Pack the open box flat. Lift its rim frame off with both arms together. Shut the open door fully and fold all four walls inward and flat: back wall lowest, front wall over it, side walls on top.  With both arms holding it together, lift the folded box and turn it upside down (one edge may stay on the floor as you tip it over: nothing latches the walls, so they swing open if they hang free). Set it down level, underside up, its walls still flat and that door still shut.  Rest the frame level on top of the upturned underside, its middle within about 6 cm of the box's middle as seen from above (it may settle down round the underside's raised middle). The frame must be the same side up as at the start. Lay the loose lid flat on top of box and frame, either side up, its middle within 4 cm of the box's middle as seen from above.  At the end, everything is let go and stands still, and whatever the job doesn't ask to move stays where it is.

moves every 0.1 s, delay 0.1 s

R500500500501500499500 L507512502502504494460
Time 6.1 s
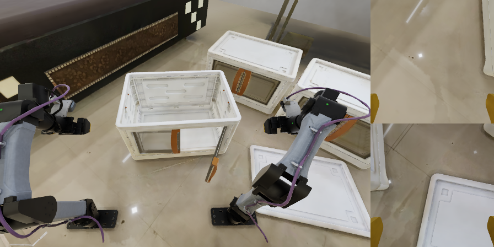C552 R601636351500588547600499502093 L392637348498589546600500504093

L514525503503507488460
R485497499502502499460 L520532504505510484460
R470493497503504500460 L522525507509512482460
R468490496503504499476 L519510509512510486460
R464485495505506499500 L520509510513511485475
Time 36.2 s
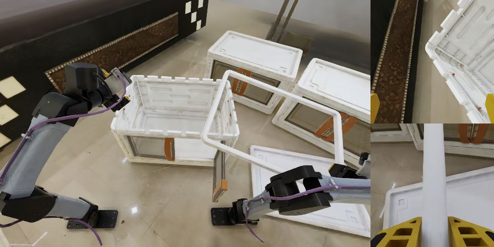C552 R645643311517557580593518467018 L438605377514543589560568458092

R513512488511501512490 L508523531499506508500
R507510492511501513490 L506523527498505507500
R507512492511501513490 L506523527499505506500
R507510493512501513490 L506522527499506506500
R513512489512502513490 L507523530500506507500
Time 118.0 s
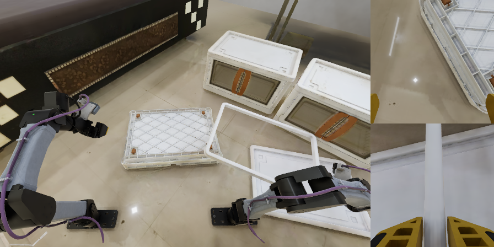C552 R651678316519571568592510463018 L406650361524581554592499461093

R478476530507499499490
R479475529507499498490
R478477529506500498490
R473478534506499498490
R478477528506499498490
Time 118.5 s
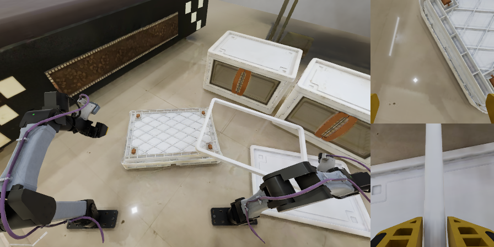C552 R639676330514569571595510471018 L406650361524581554592499461093

R479476526506500498490
R478477526506500498490
R472478531506499499490
R478477526506499499490
R478476524506500498490
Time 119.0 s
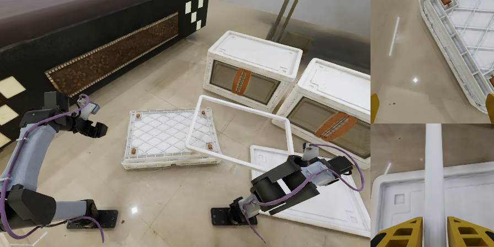C552 R629676339510569572597510476018 L406650361524581554592499461093

R477477524506500498490
R470478528506499498490
R477477523507499498490
R477477521507500498490
R476477522507500498490
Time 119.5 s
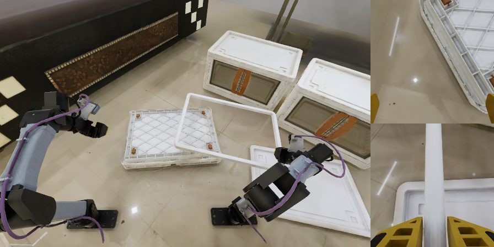C552 R618675348507568573598510481018 L406650361524581554592499461093

R469477526507499498490
R476475522507499498490
R477475519507500498490
R476476519507500497490
R468476523508499497490
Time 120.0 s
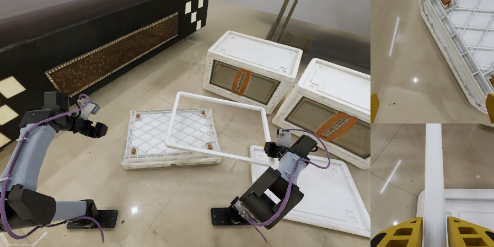C552 R607675354504569573599510486018 L406650361524581554592499461093

R476476518508499498490
R478474517509500498490
R476474517509501498490
R468474520509500498490
R461473521509498498490
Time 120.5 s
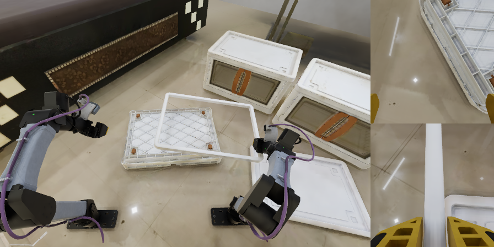C552 R590674361498569573599509495018 L406650361524581554592499461093

R464472520510499498490
R466472519510500499490
R467472519510500499490
R466471521510500499490
R466470521511500499490
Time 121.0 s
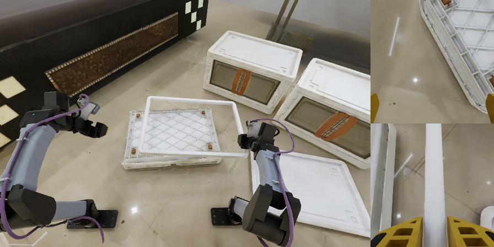C552 R572674366492570571600507504018 L406650361524581554592499461093

R465469521512501500490
R466468522512501500490
R469468523512502501490
R480468521512503501490
R485470521511504501490
